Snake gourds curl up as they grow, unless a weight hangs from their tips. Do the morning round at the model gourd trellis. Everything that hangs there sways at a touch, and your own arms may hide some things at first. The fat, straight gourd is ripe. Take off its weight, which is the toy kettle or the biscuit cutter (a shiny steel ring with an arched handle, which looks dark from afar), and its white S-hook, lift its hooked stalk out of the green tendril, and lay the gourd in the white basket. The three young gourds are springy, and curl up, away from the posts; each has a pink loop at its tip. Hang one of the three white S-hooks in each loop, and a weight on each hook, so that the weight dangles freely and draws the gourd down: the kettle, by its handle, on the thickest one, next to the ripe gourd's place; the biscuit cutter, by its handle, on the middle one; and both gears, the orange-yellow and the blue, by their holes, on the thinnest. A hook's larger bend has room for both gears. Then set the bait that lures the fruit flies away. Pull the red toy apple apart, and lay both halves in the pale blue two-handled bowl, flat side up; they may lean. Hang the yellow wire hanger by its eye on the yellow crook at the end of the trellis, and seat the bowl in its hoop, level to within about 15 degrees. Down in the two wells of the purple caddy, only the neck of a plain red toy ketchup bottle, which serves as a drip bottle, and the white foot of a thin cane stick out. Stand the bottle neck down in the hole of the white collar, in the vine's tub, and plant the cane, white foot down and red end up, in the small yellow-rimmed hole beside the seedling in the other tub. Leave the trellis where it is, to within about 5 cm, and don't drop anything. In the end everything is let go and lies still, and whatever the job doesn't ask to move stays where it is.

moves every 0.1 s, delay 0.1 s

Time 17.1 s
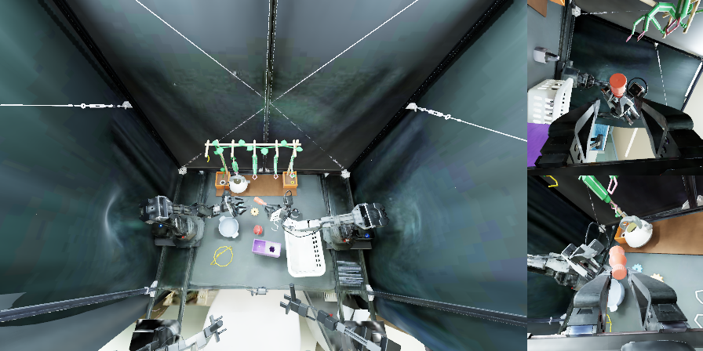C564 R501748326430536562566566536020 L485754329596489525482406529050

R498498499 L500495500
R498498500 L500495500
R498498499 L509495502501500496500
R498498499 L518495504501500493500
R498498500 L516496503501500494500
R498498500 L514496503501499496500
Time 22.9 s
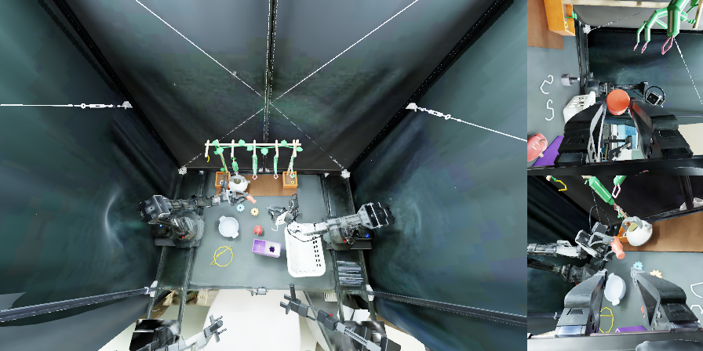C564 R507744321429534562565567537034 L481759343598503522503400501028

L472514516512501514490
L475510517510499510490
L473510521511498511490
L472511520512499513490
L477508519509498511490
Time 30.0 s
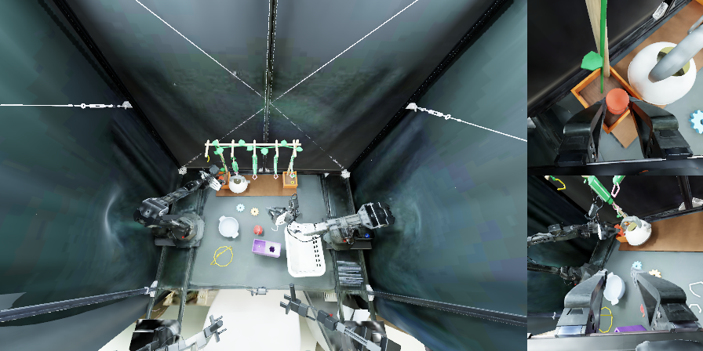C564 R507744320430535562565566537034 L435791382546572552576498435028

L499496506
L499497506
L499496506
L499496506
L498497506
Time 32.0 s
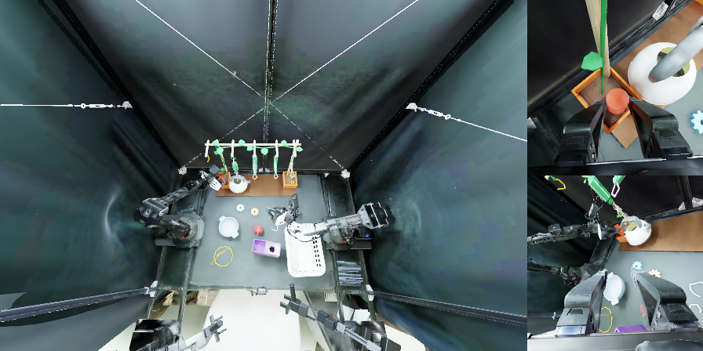C564 R507744320429535562565566537034 L435791382546572553577498436028

L499497505
L499498504
L499498504
L498498504
L499498504
L499499504
L499498504
L498498504
L499498504
L499498504
L499498504
L499499504
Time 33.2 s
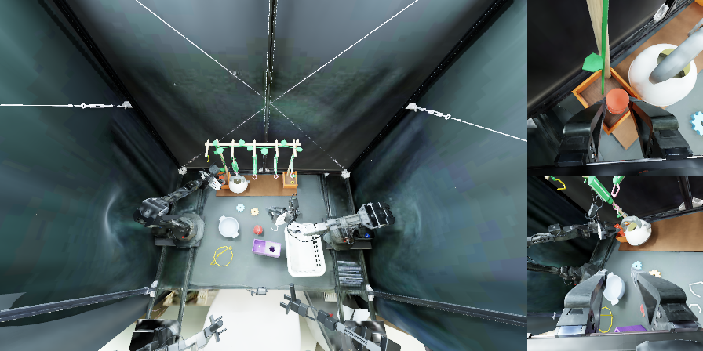C564 R507744320429535562565566537034 L435791382546572553577498436028

L499499504
L499498504
L498502503
L498507502500499500490
L497508501
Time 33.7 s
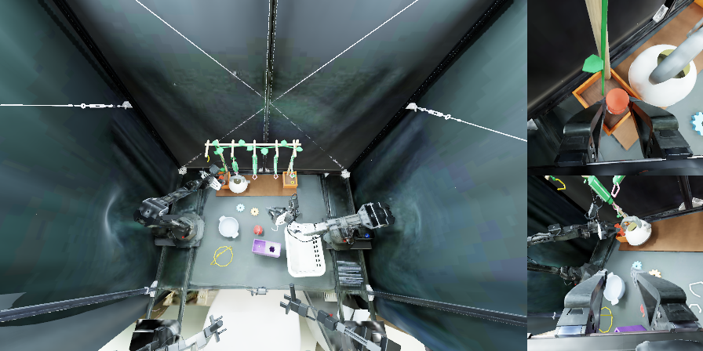C564 R507744320429535562565566537034 L436791383547571553576499435028

L496509502
L496510504
L495511503502497498490
L495510501502497497490
L494510500502495496490
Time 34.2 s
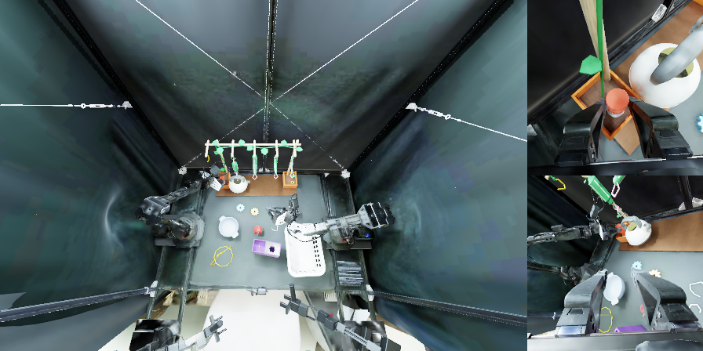C564 R507744320429535562565566537034 L436793383548569554574501433028

L495508499503494493490
L495508500504495491490
L495509499504495491490
L495509499503495493490
L496507499502496495490
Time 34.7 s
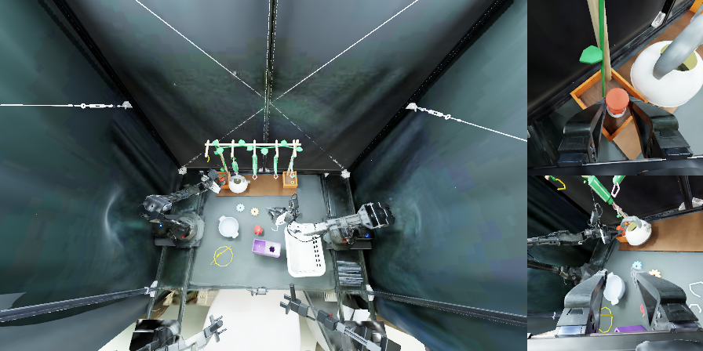C564 R507744320429535562565566537034 L435795383552559562576501435028

L497504500500498497490
L499500501
L500500501
hold
L500500502
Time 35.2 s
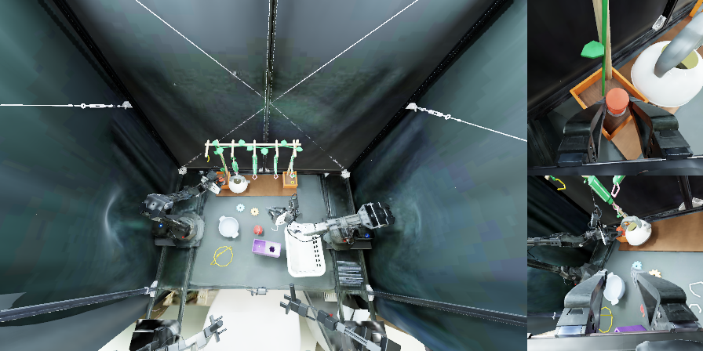C564 R507744320429535562565566537034 L435796383553557563577499436028

L499500502
L499500503
L499500502
L499500502
L498500502
L499500502
L499500503
hold
hold
hold
L499500502
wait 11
R511490498 L500500500501500500516
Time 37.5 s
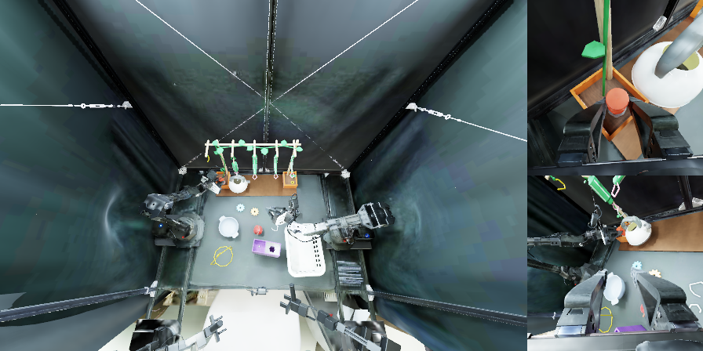C564 R507744320429535562565566537034 L435796383553557563577499436028

R522480496499500501500 L500500500501500500516
R524478496 L500500500500500500511
R526477496 L493495492
R528477496 L487490484
R524480496 L485489484
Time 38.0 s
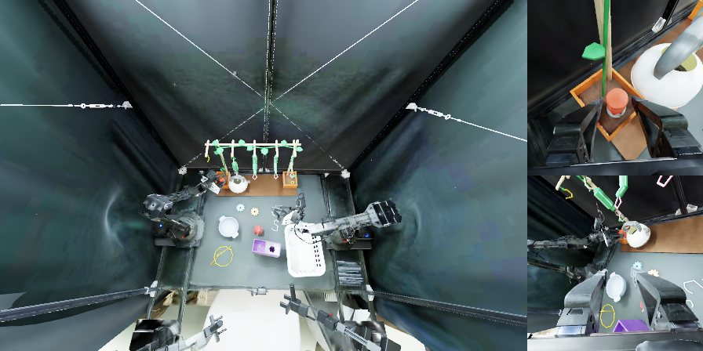C564 R516734318429534561564567537034 L434794382554557563577498436042

R514490497 L489488476498497503500
R506498499 L494485468496495504500
R502501500 L507485461493496504492
L515490459491497503492
L518493460490498502495
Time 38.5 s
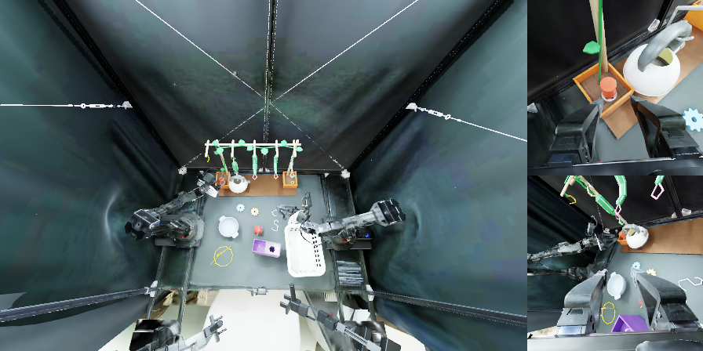C564 R519731318429534561564567537034 L433787372548561563581497441037

L514494471492498502500
R501502500 L514491474494498503494
R500502501 L516488472494497503494
R500503501 L520487467494498502500
R500503501 L516490474496499502500
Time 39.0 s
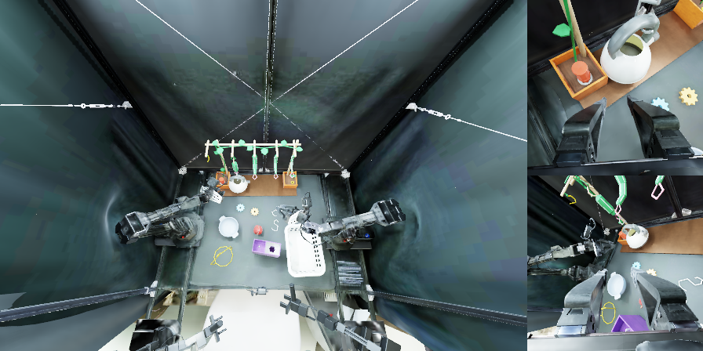C564 R519731318429534561564567537034 L440783358544570556584490446029

R501502502 L514491475495499503494
R500502502 L516490473493497504494
R501502502 L521489468492497504500
R501502502 L517493474494499504500
R501502502 L516494475494498504495
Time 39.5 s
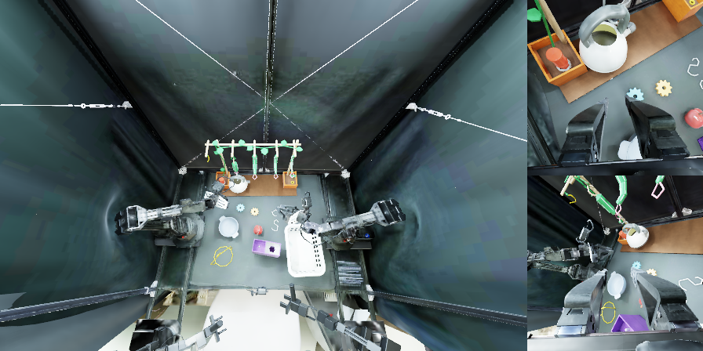C564 R519731318429534561564567537034 L449779345540577550586487450024

R501501502 L517492473493496505495
R501502502 L521491467492497506500
R501502502 L516494474494499505500
R501502502 L516494476494497505500
R501501502 L518493474494496505500
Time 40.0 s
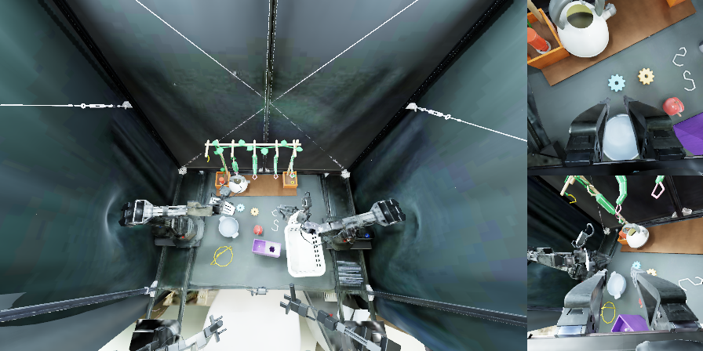C564 R519731318429534561564567537034 L457775333534584543589487456019

R501501502 L522492468493496506500
R501502502 L516494475495498505500
R501501502 L516494476495496505500
R500502502 L519493474494495505500
R501501502 L522493468493495506500
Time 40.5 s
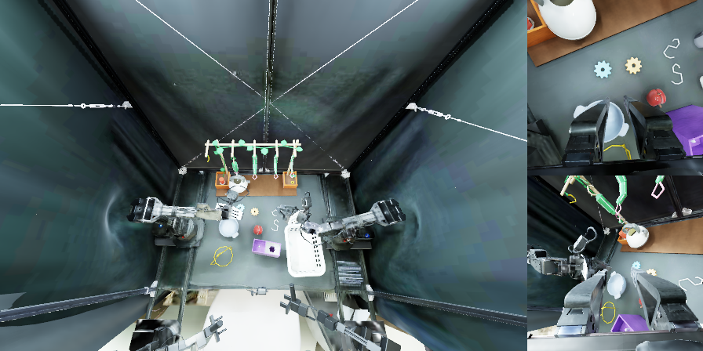C564 R519731318429534561564567537034 L465772322525590536593489464019

R501502502 L516495475495497504500
R501502502 L515496475495497504500
R501502502 L519495473494496504500
R501501502 L522495467493496505500
R501501503 L516496476495497504500
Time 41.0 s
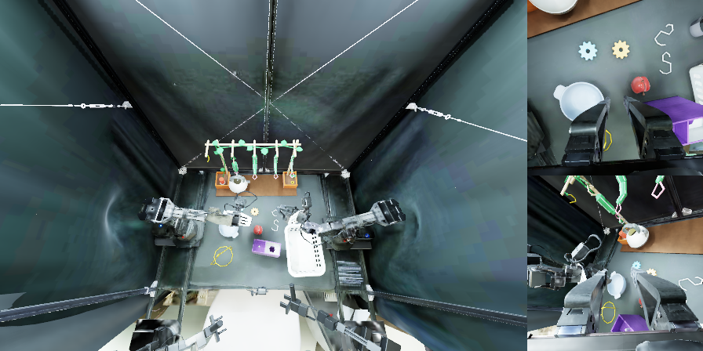C564 R519731318429535561564567537034 L475770308517595527596491472019

R501502502 L515497476495498504500
R500501502 L519497473493497504500
R500501502 L522497467492497504500
R500501502 L515498475494498503500
L515498475494498503500
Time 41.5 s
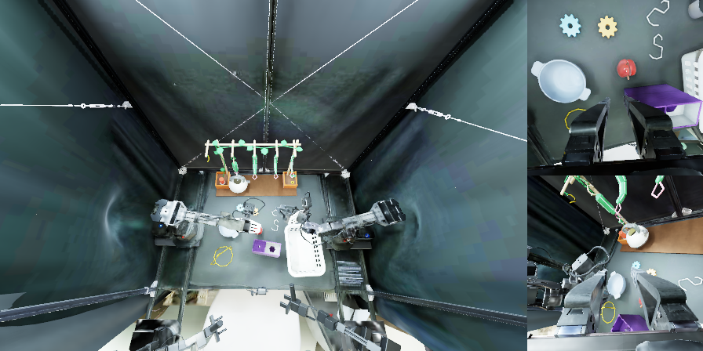C564 R519731318429535561564567537034 L483770297511598519597493477019

L518499472493498503500
L520500468492498503500
L515498474494499502500
L512499478495500502500
L511499480495500502500
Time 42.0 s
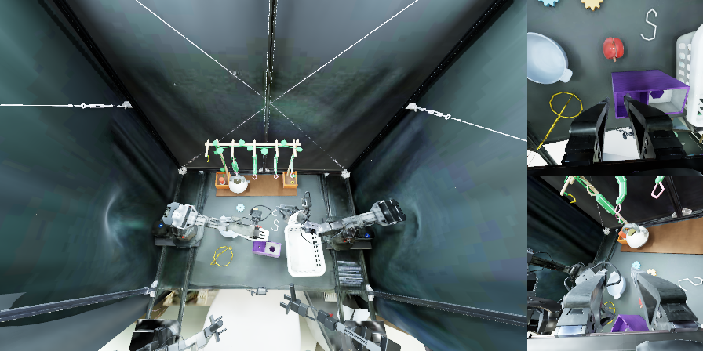C564 R519731318429535561564567537034 L492771285506599508598495481019

L510499482496500501500
L508498484497500501500
L506497487497500500500
L504497489497500500500
L503497492
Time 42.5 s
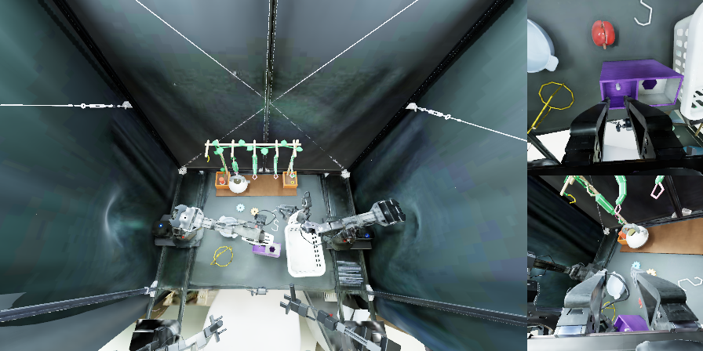C564 R519731318429535561564567537034 L496772279505600503598496482019

L503497492498500500500
L503497492
L502497493498500501500
L500495496
L498493499
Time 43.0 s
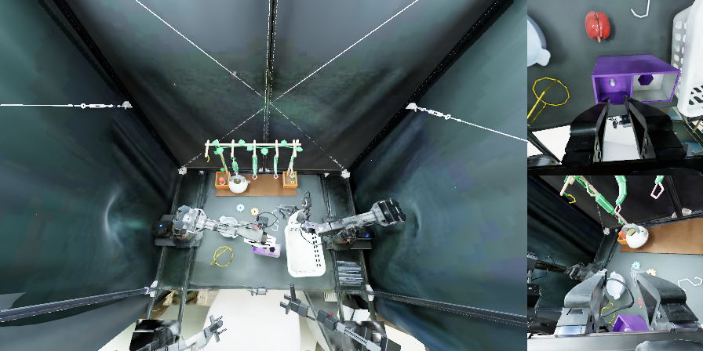C564 R519731318429535561564567537034 L498773276504600499598496483019

L498494500
L498494501
L498494501
L498495501
L498496501
L497495500
L498495501
L498495501
L497495501
L497495500
L498495501
L497495501
L497495501
L497495501
L497495501
L498495501
L498495501
L498495501
L498495501
L498495501
L499495501
L498495501
L498495501
L498495500
L498495501
L497507500
L496518499500500501500
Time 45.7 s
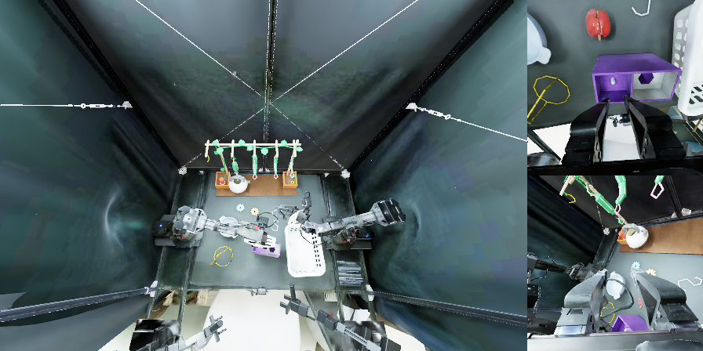C564 R519731318429535561564567537034 L498773275503600499598496483019

L495523499501500502500
L495523499
L495521499
L496519500
L496517500
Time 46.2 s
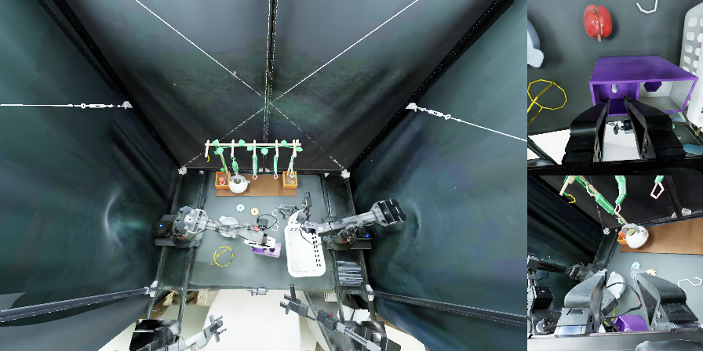C564 R519731318429535561564567537034 L498781275502600499599497483019

L496515500
L496511500
L496510500
L496509500
L496510500
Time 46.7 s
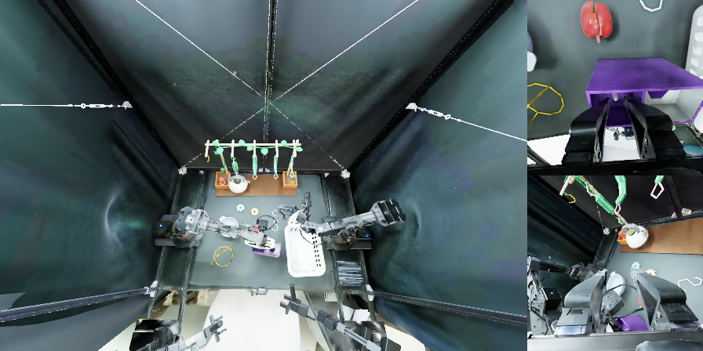C564 R519731318429535561564567537034 L498787275502600499599497483019

L497509501
L497507500
L498504500
L498503501
L498502500
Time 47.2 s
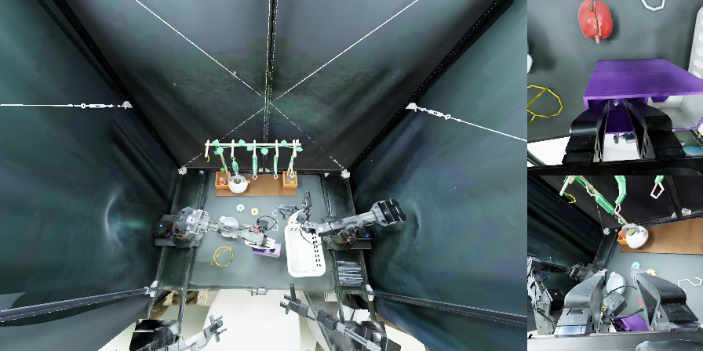C564 R519731318429535561564567537034 L498789275502600499599498483019

L498501500
L498501500
L498501500
L498502500
L498501500
L498501500
L498501500
L497502500
L498501501
L498502500
L498501500
L498502500
L498501500
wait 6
L500499500500499500481
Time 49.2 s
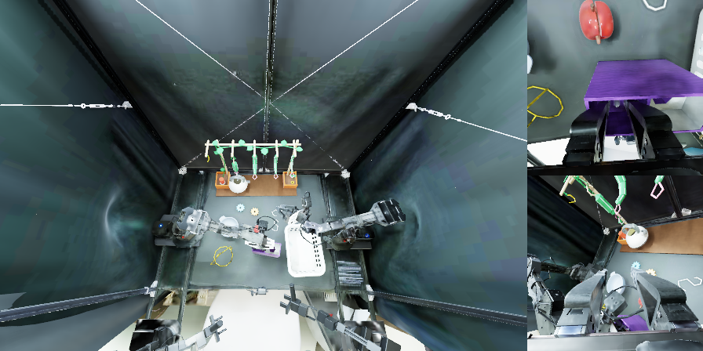C564 R519731318429535561564567537034 L497790275502600500598498483018

L500499500500499500481
L500499500500500500493
L500499500500500500493
L500499500500500500493
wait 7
R509503501493501501500 L501488499
R516506501485501502500 L501478499
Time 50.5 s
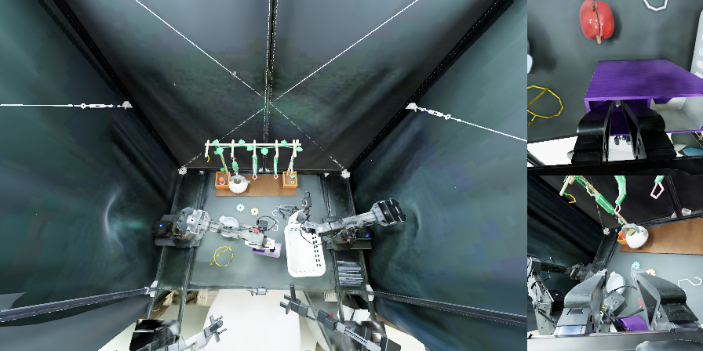C564 R520732318429536561564568535034 L497790275501600500599499483008

R520506502481502503500 L503470499
R520506501480502504500 L502466500
R517506500481502504500 L501459500
R514506500482502504500 L501452499499500497493
R510505500486501503500 L501457499499500497493
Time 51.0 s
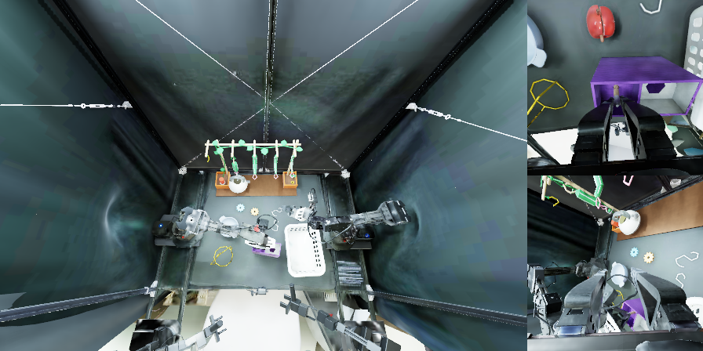C564 R527734318428547552561578514034 L497780275499600501599501483008

R510505500486502503500 L501457499
R510505499484502503500 L500454499
R508505499487502503500 L500460499
R507505499487502504500 L500458499
R507506498485502504500 L500455499500501498493
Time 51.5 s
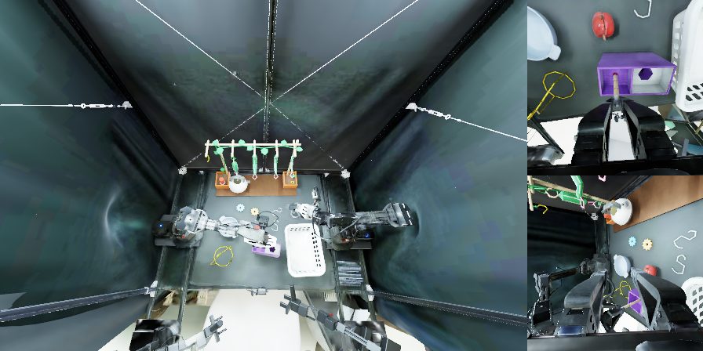C564 R531736319428553544557582495034 L497764275500600501599500483008

R505505498487502504500 L500461499
R505506498485503504500 L502476502506503496493
R505507497483503505500 L504487506512506493493
R505509498481504505500 L506491507517508491493
R504508497480504506500 L508491508518509489493
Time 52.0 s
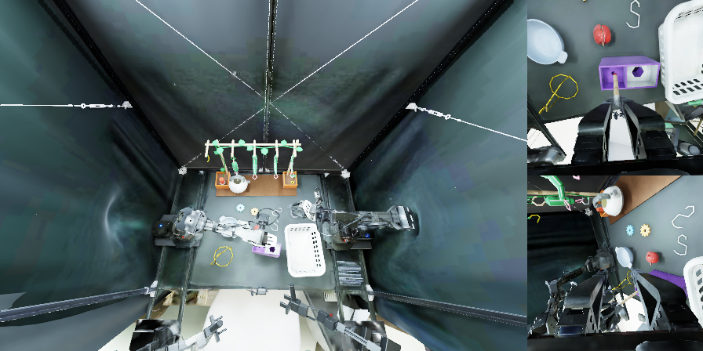C564 R534739318426557534551582474034 L498753277505599510598497480008

R505509497480505506500 L508490511518509488493
R505509497480505507500 L508488513518509487493
R502506497487503505500 L508488514519508487493
R500503499493502503500 L508488514519509488493
R499501498 L509489514519509488493
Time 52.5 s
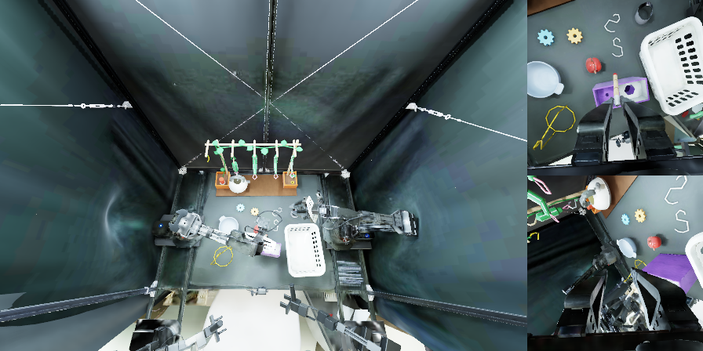C564 R537742317423558525541576450034 L502751281524591535593489466008

L509488516519509488493
R499498498 L509489517519509488493
R498496498499500501500 L509488517519508488493
R498497498 L510489517519508487493
R498497498 L510490517519508487493
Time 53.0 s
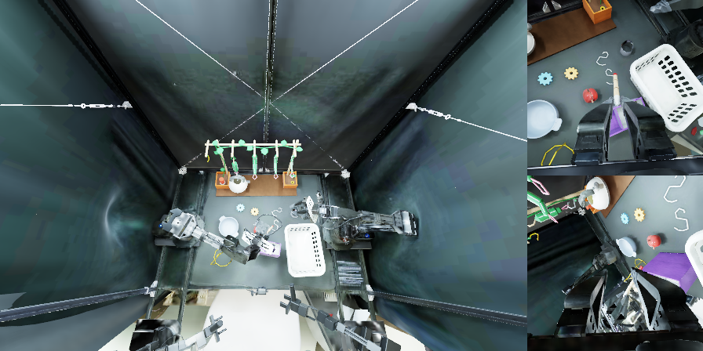C564 R537742317423558525541576450034 L507749288542572555586487450008

R498497498 L510490519519509487493
R498496498 L510491519519509488493
R498497498 L511491521519508488493
R497497498 L511492522519508488493
R497496498 L511494524519508488493
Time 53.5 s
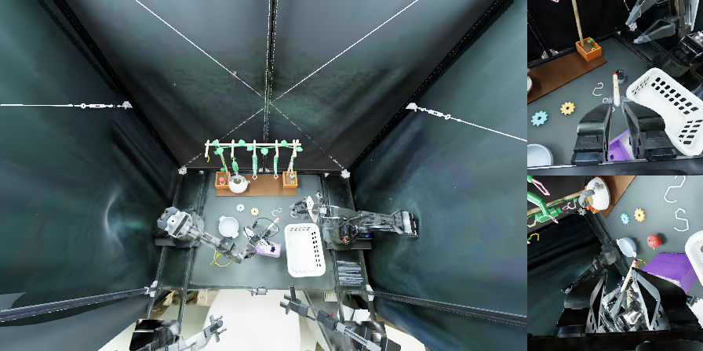C564 R537742317423558525541576449034 L512747296562543565576489436008

R497497498 L511496525520508489493
R497497498 L512498528520507489493
R497497498 L511500527519506490493
R498496498 L508501521514505494493
R498496498 L507504517512504496493
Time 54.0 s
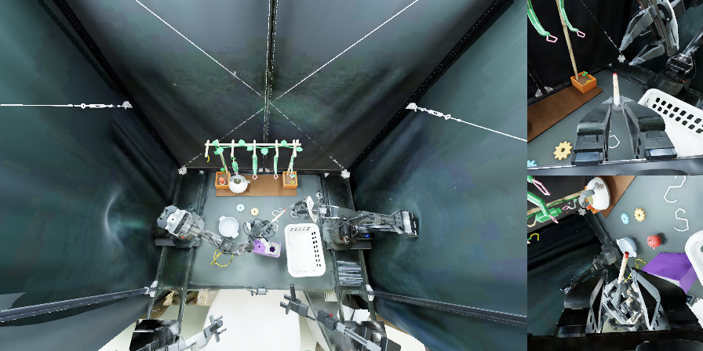C564 R537742317423558525541576449034 L516746303574517565567494426008

R498497498 L507504515510503496493
R498497499 L506506515509502497493
R498497498 L505505513508502498493
R498497499 L504506513507501498493
R498497499 L503505511506501498493
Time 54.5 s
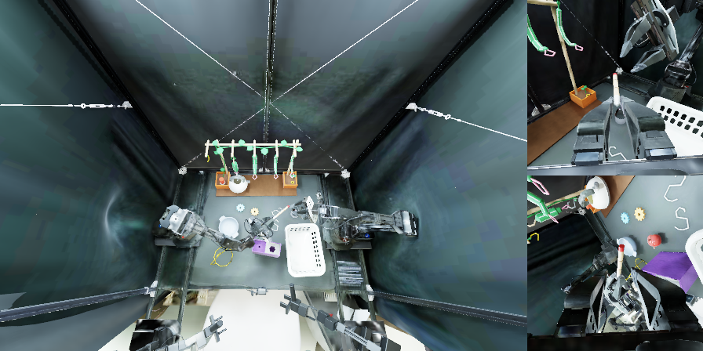C564 R537742317423558525541576449034 L519747308578504563563498422008

R499497500 L502501508504500499493
R499497499 L500497505
R498498499 L499497505501499499493
R498497499 L500496505
R498497500 L499497505
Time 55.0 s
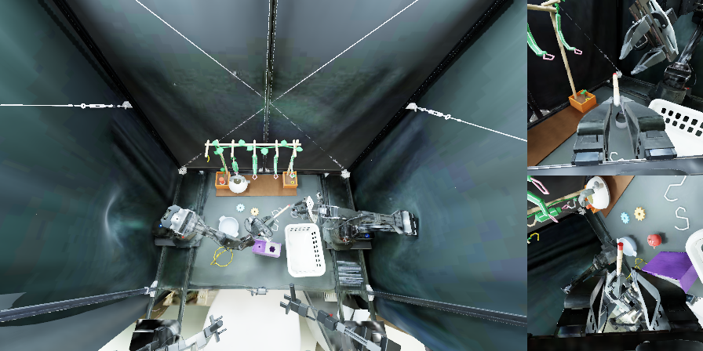C564 R537742317422558525541576449034 L520747309579501562562500421008

R499498499 L499498505
R499497499 L499498505
R498497499 L499498505
R498498499 L499499505
R498498499 L499499505
R499497499 L499499505
R498498499 L499498505
R499497499 L499499505
R499497500 L500499505
R499497500 L499499504
R499498499
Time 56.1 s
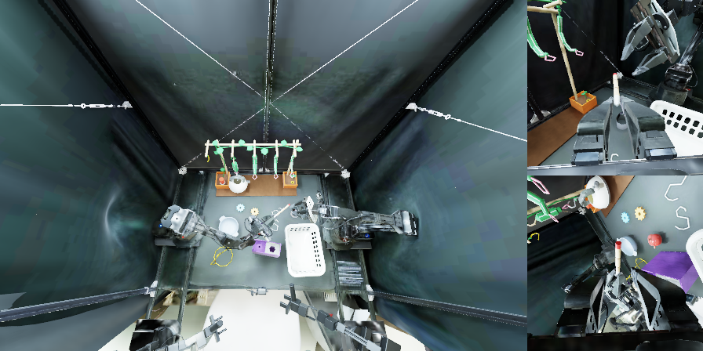C564 R537742317422558525540576449034 L520746310578500562562500422008

R499498499
R499498500
R499497500
R499498500
hold
R499498500
R499498500
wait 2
R495506504
R490514507501501500500
R492513507
R494513506
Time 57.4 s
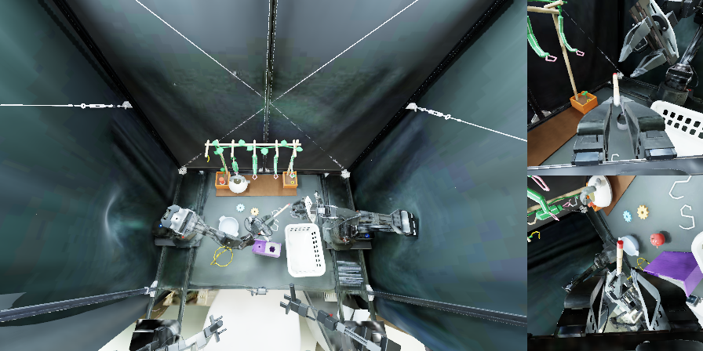C564 R534742318421556525539577450034 L519746310578500562562500422008

R493512506
R491511506
R491508506500501500500
R493504504
R494503505
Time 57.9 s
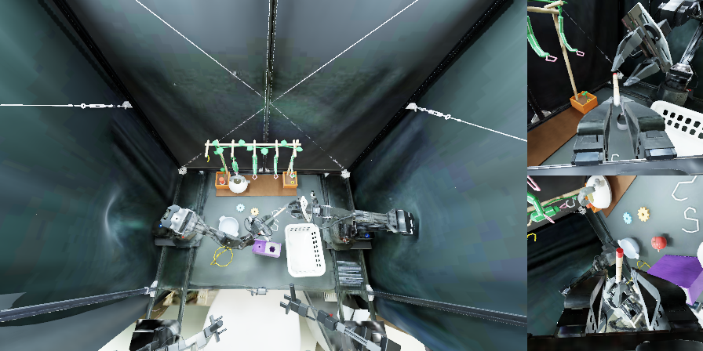C564 R530746319422557525540577450034 L519746310578500562562500422008

R494502504
R493503505
R495500504
R499501503
R501503502
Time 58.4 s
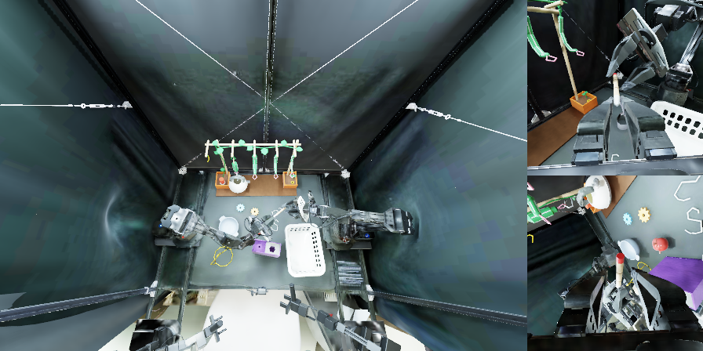C564 R527748320422557525540577450034 L519746310578500562562500422008

R502503501
R502502501
R502503501
R503504501
R503504501
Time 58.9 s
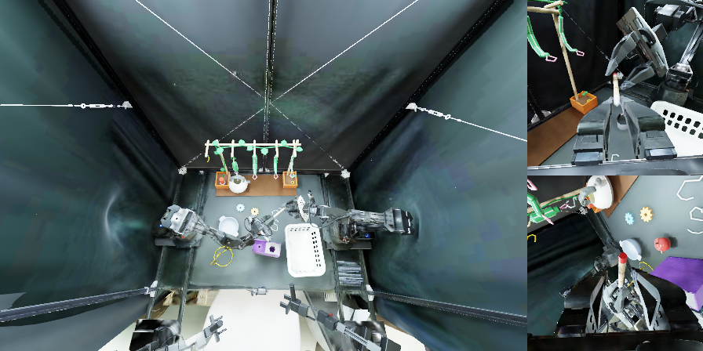C564 R527748320422556526539577450034 L519746310578500562562500422008

R503504501
R503504501
R502503501
R502503501
R503504501
R503504501
R503504501
R502503501
R503504501
R503504501
R502503501
R503504501
R503504501
R503504501
R502503501
R503504501
R502503500
R502503500
R502503501
R502503501
R502502500500500499466
R502502501500500499466
R502503501500500499480
R501501501500500500493
R501502501500500500493
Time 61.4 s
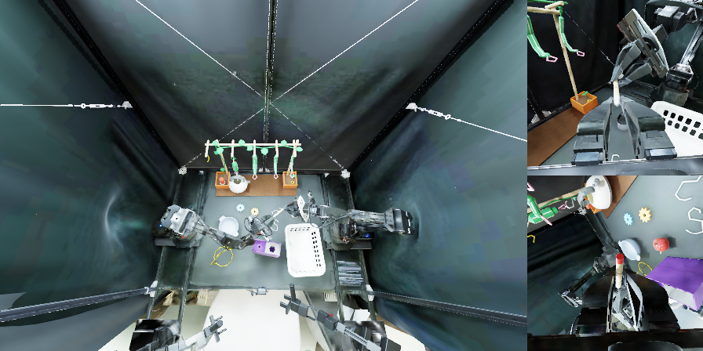C564 R527748320422557526539577450008 L519746310578500563563500422008

R501502500500500500493
R501501501
R502502501
R501501501
R501502500
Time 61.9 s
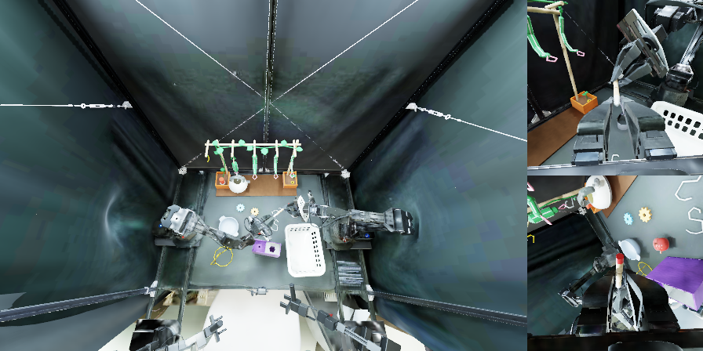C564 R527748320422557525539577450008 L519746310578500563563500422008

R501502500
R502502501
R502502501
R502502501
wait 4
R501502500
hold
hold
L500500500500500500518
L500500500500500500518
